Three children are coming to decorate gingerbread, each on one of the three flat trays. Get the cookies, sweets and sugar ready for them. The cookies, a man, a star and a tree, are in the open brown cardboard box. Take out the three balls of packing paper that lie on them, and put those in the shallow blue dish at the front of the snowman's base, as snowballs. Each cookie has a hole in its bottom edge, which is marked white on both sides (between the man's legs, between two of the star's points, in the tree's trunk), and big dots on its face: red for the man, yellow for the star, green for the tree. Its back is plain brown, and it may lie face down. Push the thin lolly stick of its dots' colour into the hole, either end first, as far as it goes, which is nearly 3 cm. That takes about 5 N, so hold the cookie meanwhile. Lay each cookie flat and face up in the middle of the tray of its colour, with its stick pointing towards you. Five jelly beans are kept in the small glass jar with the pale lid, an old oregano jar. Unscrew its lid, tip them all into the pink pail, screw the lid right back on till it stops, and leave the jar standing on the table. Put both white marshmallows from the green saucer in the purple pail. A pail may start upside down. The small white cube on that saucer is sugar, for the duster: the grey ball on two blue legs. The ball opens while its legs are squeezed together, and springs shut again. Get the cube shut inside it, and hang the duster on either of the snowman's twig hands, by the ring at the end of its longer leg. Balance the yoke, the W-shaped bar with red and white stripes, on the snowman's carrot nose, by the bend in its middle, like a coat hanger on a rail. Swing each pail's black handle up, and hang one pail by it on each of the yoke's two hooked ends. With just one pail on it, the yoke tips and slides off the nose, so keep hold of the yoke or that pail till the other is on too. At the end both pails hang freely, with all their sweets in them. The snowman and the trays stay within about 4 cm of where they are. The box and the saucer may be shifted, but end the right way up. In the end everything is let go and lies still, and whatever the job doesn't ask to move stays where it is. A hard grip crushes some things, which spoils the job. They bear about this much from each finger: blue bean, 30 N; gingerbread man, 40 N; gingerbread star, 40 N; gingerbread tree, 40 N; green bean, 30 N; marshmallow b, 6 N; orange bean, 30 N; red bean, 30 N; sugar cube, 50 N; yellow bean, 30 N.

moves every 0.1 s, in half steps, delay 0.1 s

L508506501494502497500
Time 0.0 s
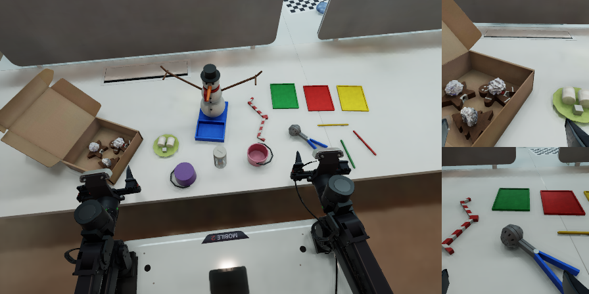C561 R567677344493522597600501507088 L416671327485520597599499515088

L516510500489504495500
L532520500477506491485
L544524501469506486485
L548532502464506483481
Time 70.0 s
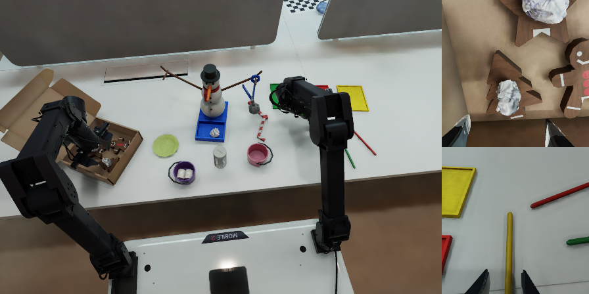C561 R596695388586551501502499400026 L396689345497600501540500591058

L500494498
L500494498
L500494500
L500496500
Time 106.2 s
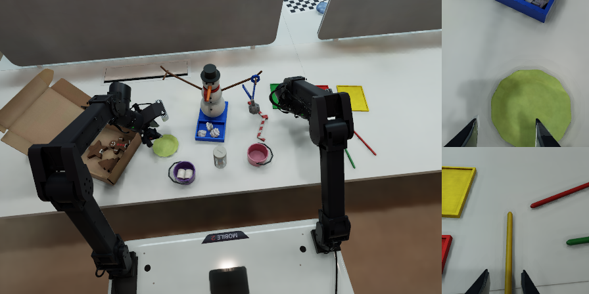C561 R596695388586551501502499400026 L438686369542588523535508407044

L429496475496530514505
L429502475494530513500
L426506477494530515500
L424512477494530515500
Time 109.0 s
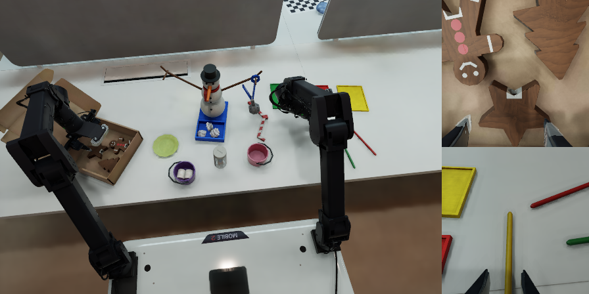C561 R596695388586551501502499400026 L384692360516599496466501406056

L499500494
hold
hold
hold
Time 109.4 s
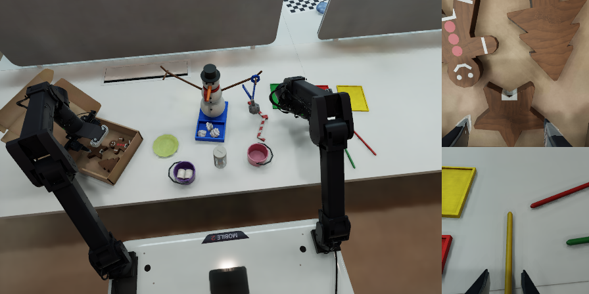C561 R596695388586551501502499400026 L384693359516599494466500406056

R500506500 L500510500
R500514500 L500520500
R502526500 L500530502
R502530500 L500534504
R502528502 L499530506
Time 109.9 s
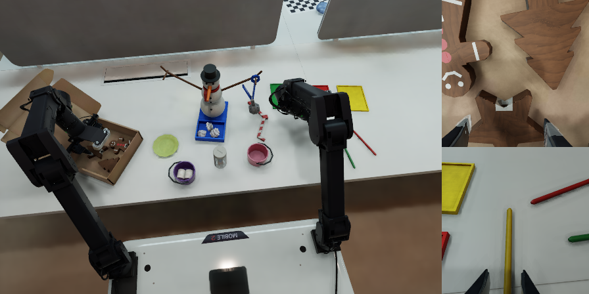C561 R596698387586551501502499400026 L384697358516598493466499406056

R502522502 L499522508502498500500
R502514500 L499512506
R502512500 L501516504
R502514500 L504520502
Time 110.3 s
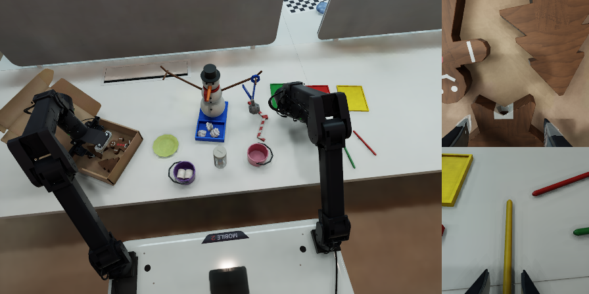C561 R596701388586551501502499400026 L384700358516599494466499406056

R502518498 L503520504
R502518498 L503520504
R502512500 L501516504
R502510500 L502516502
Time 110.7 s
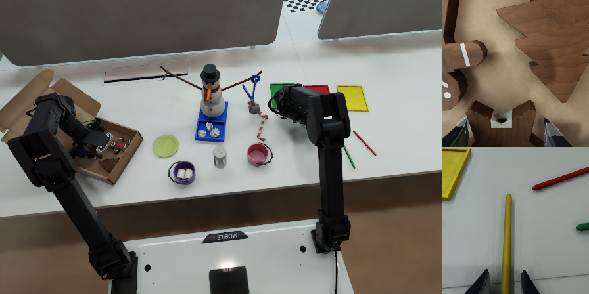C561 R596704388586551501502499400026 L384702358516599494466500406056

R502510500 L502514502
R502508500 L502512502
R502504498 L501508504
R502502498500500500474 L501506504500498500460
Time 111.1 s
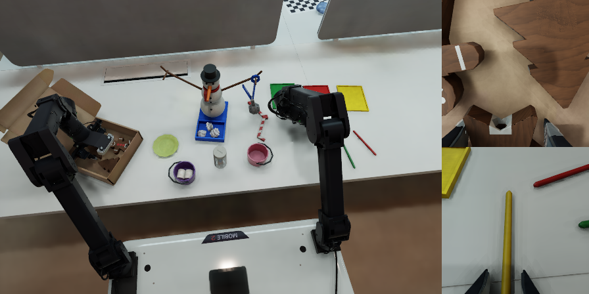C561 R596705388586551501502499400026 L384704358516599494467499406056

R502502500500500500474 L501506504500498500460
R502502500500500500489 L501504504500500500460
R500502500500500500495 L502504502500500500460
R500502500500500500495 L502504502500500500460
